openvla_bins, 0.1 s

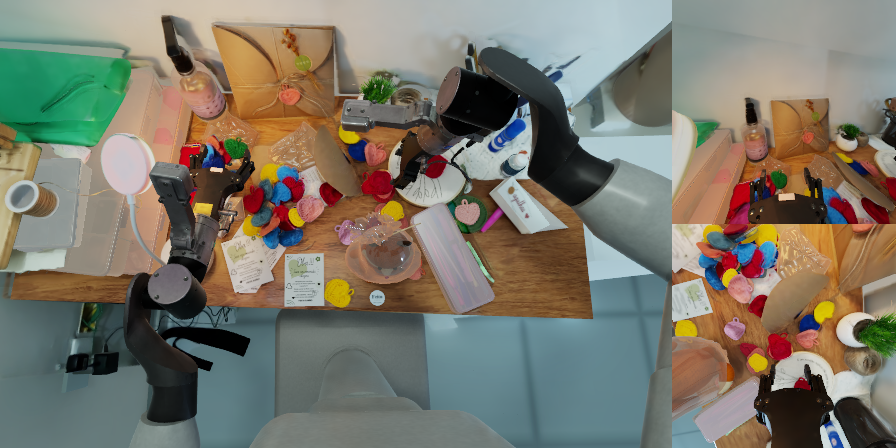R 119 -108 720, -22 18 96, 19 -96 22, 54. L -196 -121 680, 12 -86 49, 99 12 -3, 71. Camera 756, -1 -22 -98

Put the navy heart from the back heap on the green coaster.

123 122 131 127 130 129 192 128 128 128 128 128 128 255
